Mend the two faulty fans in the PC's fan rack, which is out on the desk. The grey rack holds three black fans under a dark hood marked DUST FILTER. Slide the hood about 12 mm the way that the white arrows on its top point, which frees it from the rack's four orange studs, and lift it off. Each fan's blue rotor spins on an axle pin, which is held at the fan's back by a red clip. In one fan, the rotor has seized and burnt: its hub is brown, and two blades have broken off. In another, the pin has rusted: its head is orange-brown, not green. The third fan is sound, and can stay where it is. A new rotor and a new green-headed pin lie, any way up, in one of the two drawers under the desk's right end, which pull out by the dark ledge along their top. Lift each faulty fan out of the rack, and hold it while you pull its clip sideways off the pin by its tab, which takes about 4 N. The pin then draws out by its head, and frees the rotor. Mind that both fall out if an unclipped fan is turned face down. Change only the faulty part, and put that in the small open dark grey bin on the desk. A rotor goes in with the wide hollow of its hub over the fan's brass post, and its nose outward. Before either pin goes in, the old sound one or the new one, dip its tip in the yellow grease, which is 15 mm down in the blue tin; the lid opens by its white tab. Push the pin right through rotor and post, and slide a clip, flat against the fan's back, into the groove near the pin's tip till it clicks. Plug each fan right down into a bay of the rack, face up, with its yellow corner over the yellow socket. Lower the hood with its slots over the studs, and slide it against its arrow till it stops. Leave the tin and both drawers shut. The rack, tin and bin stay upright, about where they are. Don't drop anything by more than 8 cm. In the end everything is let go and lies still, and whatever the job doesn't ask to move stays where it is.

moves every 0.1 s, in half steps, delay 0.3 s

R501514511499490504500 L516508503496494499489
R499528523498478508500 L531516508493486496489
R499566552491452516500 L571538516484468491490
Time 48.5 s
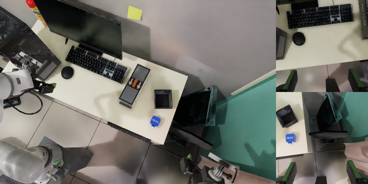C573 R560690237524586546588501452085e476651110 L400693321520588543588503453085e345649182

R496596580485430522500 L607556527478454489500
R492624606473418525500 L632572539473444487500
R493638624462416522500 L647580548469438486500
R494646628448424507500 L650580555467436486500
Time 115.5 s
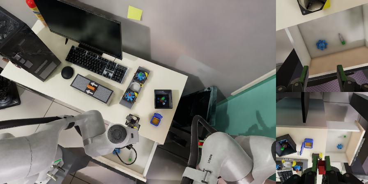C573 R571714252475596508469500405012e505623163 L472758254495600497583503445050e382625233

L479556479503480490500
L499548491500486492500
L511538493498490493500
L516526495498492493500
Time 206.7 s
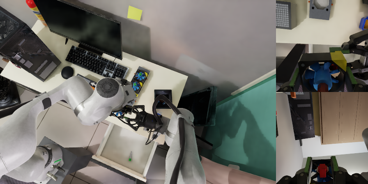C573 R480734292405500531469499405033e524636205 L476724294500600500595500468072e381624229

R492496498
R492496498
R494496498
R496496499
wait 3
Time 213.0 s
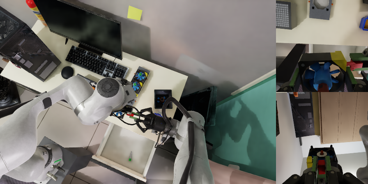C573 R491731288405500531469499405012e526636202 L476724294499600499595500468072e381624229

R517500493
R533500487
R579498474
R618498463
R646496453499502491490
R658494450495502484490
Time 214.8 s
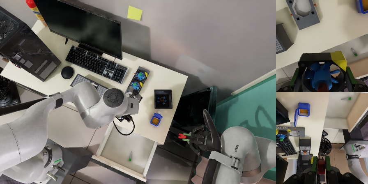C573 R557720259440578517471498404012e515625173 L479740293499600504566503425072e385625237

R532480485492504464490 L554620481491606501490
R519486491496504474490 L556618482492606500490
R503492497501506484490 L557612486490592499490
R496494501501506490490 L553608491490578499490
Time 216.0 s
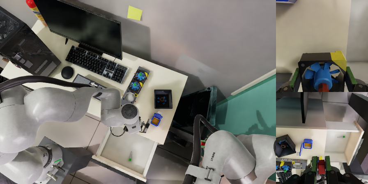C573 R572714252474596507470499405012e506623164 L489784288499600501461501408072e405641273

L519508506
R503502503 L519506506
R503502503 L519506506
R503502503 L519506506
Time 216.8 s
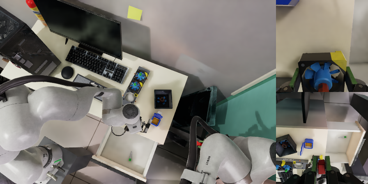C573 R570713251476597508469501405012e504623162 L491786288499600501459501409072e406643275

R503502503
R503502503 L496494501
R503502505 L494494500
R503500505 L494494500
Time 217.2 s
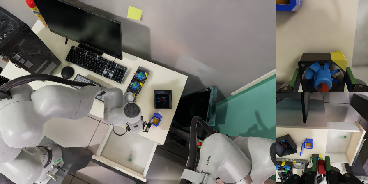C573 R570713251476597508469501405012e504623162 L493788289500600500460500408072e407644276

R503498505 L494494500
R503496503 L494494500
R501496503 L494494498
L494494498
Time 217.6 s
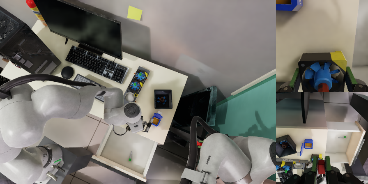C573 R570714251476597508469500405012e504623162 L493788289500600500460500408072e407644276

L497494497
L496496499
L496496499
L496496501
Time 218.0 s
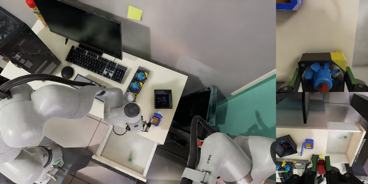C573 R571714252476597508469500405012e505623163 L493788289500600500460500408072e407644277

L496498501
L496498499
L496500499
L497502497
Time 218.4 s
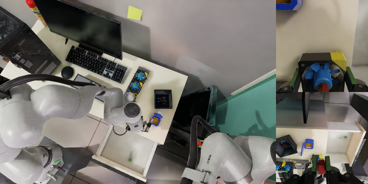C573 R571714252476597508469500405012e505623163 L493787289499600500460500408072e407644276

L497502497
hold
hold
hold
hold
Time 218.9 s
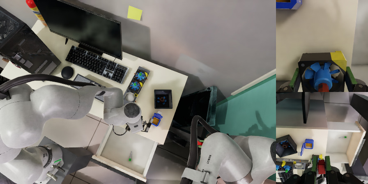C573 R571714252476597508469500405012e505623163 L492787289499600500460500408072e407644276

hold
L502500501498500499514
L500500500498500499513
L500500500498500499513
L500500500498500499509
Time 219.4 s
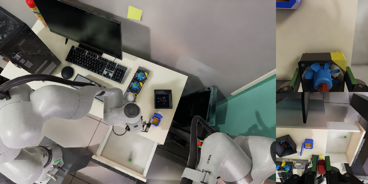C573 R571714252476597508469500405012e505623163 L492787289499600501460500408072e407644276

L501486498
L499472497
L498458499
L492448500498498499500
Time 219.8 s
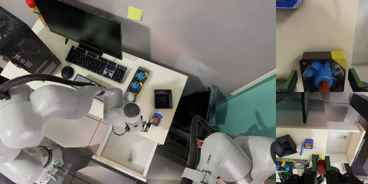C573 R571714252476597508469500405012e505623163 L492787289499600501460500408085e406643276

L490452499
L488462498
L489478496
L491490495
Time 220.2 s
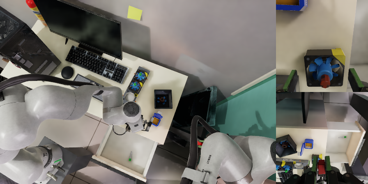C573 R571714252476597508469500405012e505623163 L493780289501600501462501407085e404641274

L494498494495504503500
L495502494495504503500
L497502497
hold
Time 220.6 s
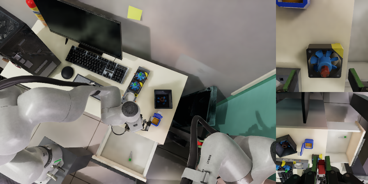C573 R571714252476597508469500405012e505623163 L492778289501600502462502407085e402639272

hold
hold
hold
L504500501500500500460
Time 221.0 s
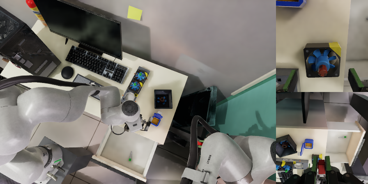C573 R571714252476597508469500405012e505623163 L491778289500600500461500408085e402639272

L504498501500500500460
L504500501500500500460
L504500501500500500460
L504500501500500500460
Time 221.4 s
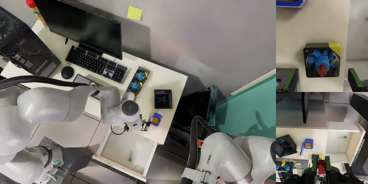C573 R571714252476597508469500405012e505623163 L491778289500600500461500408067e402639272

L504500501500500500460
L504500501500500500468
L504500501500500500484
L504500501500500500484
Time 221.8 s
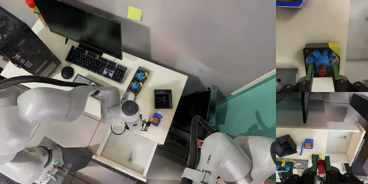C573 R571714252476597508469500405012e505623163 L491778289500600500461500408016e402639272

L504500501500500500484
L501496498
L499492497
L497484497
L494478498
L492468500
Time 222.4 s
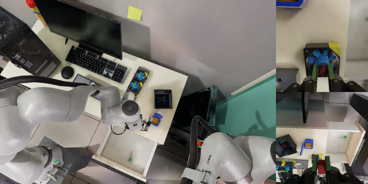C573 R571714252476597508469500405012e505623163 L491777289500600500461500408016e402638272

L491460501
L491454503
L491452503
L491454503
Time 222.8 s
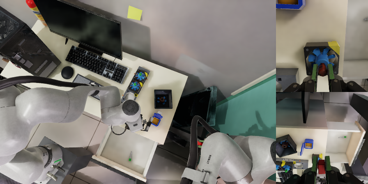C573 R571714252476597508469500405012e505623163 L492775288500600499461499408016e401637270

L491454503
L492452506
L494448506
L495454509
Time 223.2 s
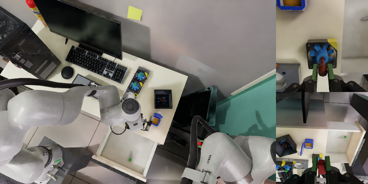C573 R571714252476597508469500405012e505623163 L492768288500600499461499408016e398635267

L495460509
L496474507
L494484506
L494492505
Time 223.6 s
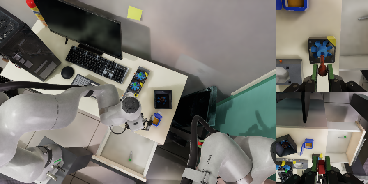C573 R571714252476597508469500405012e505623163 L492762288500600499460499408016e396633264

L494496505
L494496505
L494496505
L494496505
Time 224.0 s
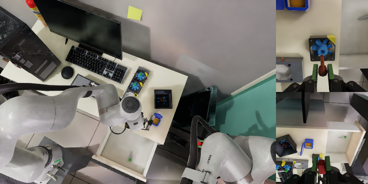C573 R571714252476597508469500405012e505623163 L492761289500600499461499408016e396632262

L495496503
L496496501
L496498499
hold
L496502499
L496504499
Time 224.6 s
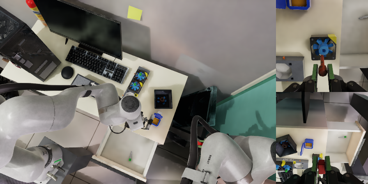C573 R571714252476597508469500405012e505623163 L492760289500600500461500408016e395632262

L496504499
hold
hold
hold
hold
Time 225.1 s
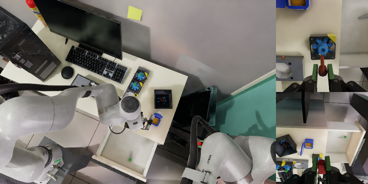C573 R571714252476597508469500405012e505623163 L491760289500600500461500408016e395631261

hold
L502482501
L502466501
L515426511505490497490
L529392522510482495490
L569402547523460488490
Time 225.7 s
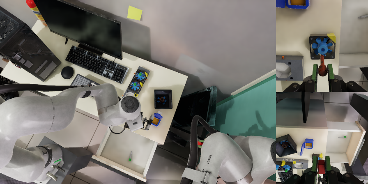C573 R571714252476597508469500405012e505623163 L492759289500600499461500408016e395631260

L605426568531438482490
L635462579536422478490
L653494587535416473490
L668516592534414471490
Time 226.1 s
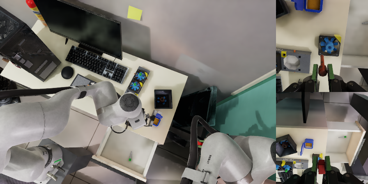C573 R571714252476597508469500405012e505623163 L498745294505599510476511403016e394629256

L677532597533414468490
L677540603532412470490
L676542607536412471490
L660560600535420475490
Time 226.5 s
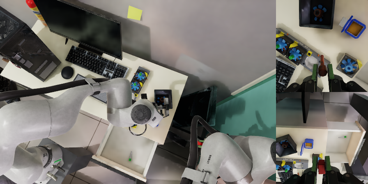C573 R571714252476597508469500405012e505623163 L516739306511593535521532408016e402634259

L645582593534428479490
L606608569523450486490
L572626552517468493490
L543622538511482497490
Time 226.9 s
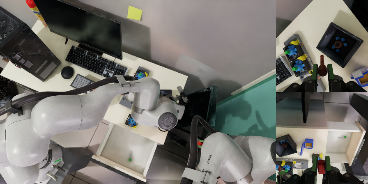C573 R571714252476597508469500405012e505623163 L534741316506586551556539427016e418646265

L523606532511488499490
L517576526511492499490
L517556520509494497490
L518540516509496497490
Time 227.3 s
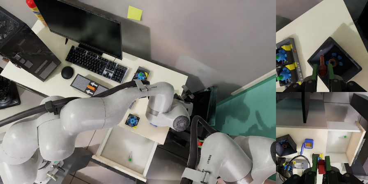C573 R571714252476597508469500405012e505623163 L543757321501583555568540439016e431660267

L518532516509498497490e524530491
L518530516511498497490
L517532514509498499490
L514530509507496498490
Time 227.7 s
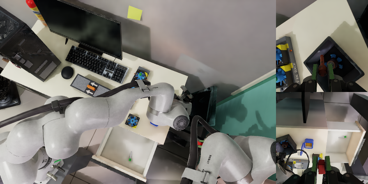C573 R571714252476597508469500405012e505623163 L543760322500583555569540440016e433663268

L514530509507496498490
L512530508504496499490
L512524508
L510514507
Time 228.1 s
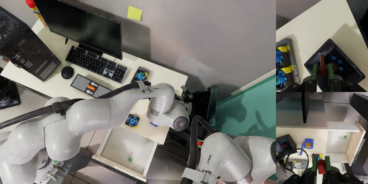C573 R571714252476597508469500405012e505623163 L544761323500582557570541441016e434664267

L506504506
L501496504
L497492501
L494492498
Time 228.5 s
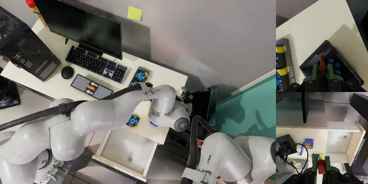C573 R571714252476597508469500405012e505623163 L546764323500581558570541442016e436667267

L492494498
L492496498
L492496498
L492496498
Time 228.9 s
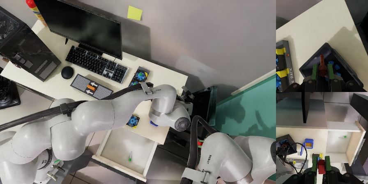C573 R571714252476597508469500405012e505623163 L546764324500581559570542442016e436668267

L492496498
L492496498
L493496496
L493498496
L495500496
L495500496
L495502496
L497502497
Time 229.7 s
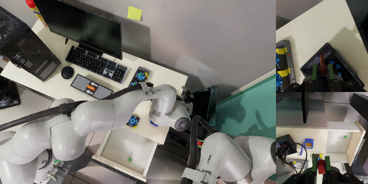C573 R571714252476597508469500405012e505623163 L546763324500581559570542443016e436667267

hold
hold
hold
hold
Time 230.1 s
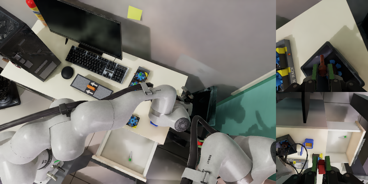C573 R571714252476597508469500405012e505623163 L546764324499581559570542442016e436667267

L500514500
L499528502
L499548502
L503564505
L508574507
L512578508
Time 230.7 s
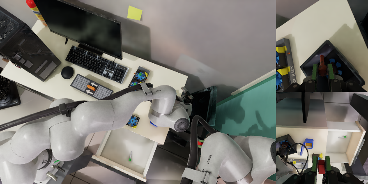C573 R571714252476597508469500405012e505623163 L544765323499581559570543443016e436668267

L515568511
L517552512
L519532512
L523518513502500494490
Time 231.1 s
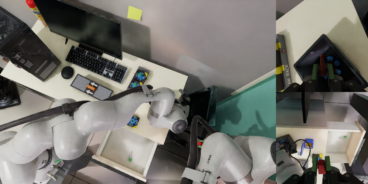C573 R571714252476597508469500405012e505623163 L543774322497581558570543443016e437670267

L524512512502500494490
L524510512502502494490
L524510512502502494490
L524510512502502494490
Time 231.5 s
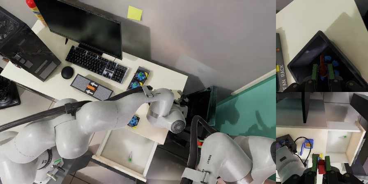C573 R571714252476597508469500405012e505623163 L542777322497581558570543443016e438672268

L520512510
L516510509
L513508504
L508504500
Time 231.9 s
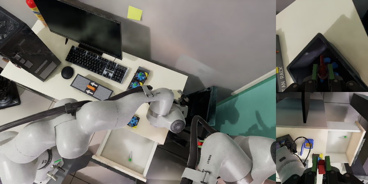C573 R571714252476597508469500405012e505623163 L544777323499581558570542442016e438672268

L504500499
hold
L497496501
L496496501
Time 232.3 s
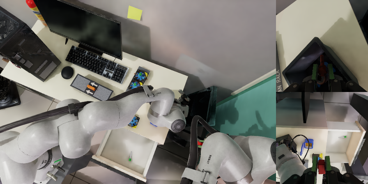C573 R571714252476597508469500405012e505623163 L545779324500581559570542442016e439674268

L496496501
L494498500
L494498500
L494498500
L496498499
L496498499
L496498499499500502514
L496498499499500502511
L496498499499500502511
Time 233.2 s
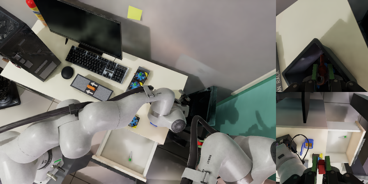C573 R571714252476597508469500405012e505623163 L546779324500581559570542442016e439675268

L496498499
L496480499
L494464498
L496436499
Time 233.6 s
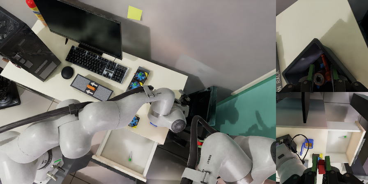C573 R571714252476597508469500405012e505623163 L546779324500581559570542442027e439675268

L495416494
L485394481495500503509
L475382465491498501509
L445410422481490500508
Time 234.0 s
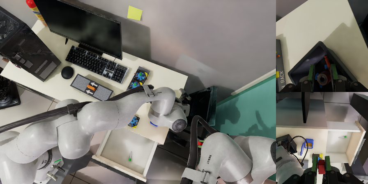C573 R571714252476597508469500405012e505623163 L547772326500580561571542444027e438671267

L417444384473484498500
L396480357470480497500
L383500344468476494500
L378506341468474494500
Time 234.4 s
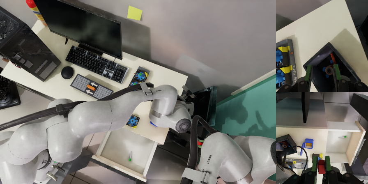C573 R571714252476597508469500405012e505623163 L544756319499582557574539445036e433661265

L379504343469474492500
L385500345469476491500
L388498348470474489500
L387496350470474489500e411420443
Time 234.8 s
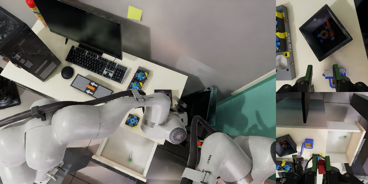C573 R571714252476597508469500405012e505623163 L530756296495590544581530450036e424649260

L389496351470474489500e410426439
L393494354471474487500
L395492352473472487500
L398490351473472485500
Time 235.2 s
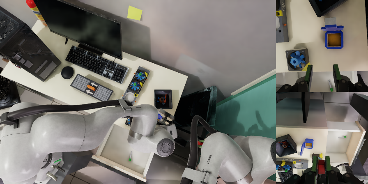C573 R571714252476597508469500405012e505623163 L517757276493595531587521456036e415640255

L399490353473472485500
L404492365475474486500
L409494375477474487500
L427514404483478488500
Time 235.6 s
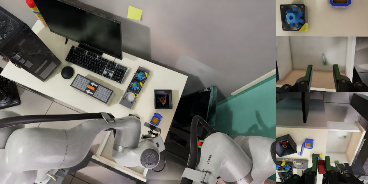C573 R571714252476597508469500405012e505623163 L501757250494599513594510466036e403631245

L444534424487482488500
L469550451492486491500
L487558467494490492500
L502546480494494494500
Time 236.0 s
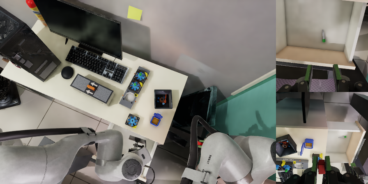C573 R571714252476597508469500405012e505623163 L488760233496600503597504475036e394627238

L513538485495496494500
L516524488495498494500
L519514491497498495500
L519508493497498495500
